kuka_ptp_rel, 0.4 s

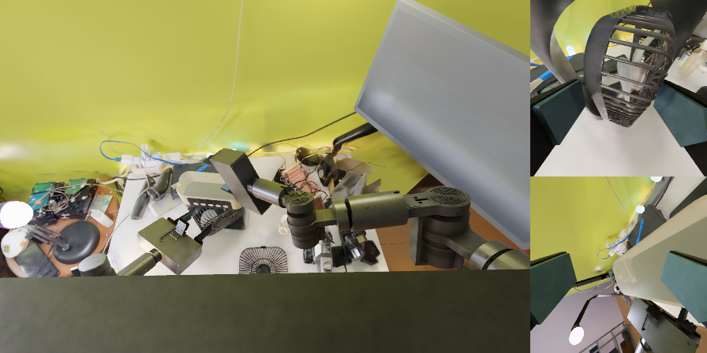R joints 145 -101 -10 76 1 -46 -18, 431 120 286, 56 64 -52, -34 -39 -85, 82. L joints -78 -61 148 -105 -126 -28 112, 362 207 114, 73 -50 -46, -57 -82 -1, 71. Torso joints 15. Base. Camera 75 0 836, 53 0 -85, -1 -100 -1

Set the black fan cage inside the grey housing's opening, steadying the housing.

R: PTP_REL {A1 0.01, A2 -0.03, A3 0.01, A4 -0.11, A5 0.01, A6 0.08, A7 0.01}
R: GRIP(82.0)
L: PTP_REL {A1 6.86, A2 -10.39, A3 -3.06, A4 -2.63, A5 0.24, A6 -14.47, A7 5.75}
L: GRIP(75.6)
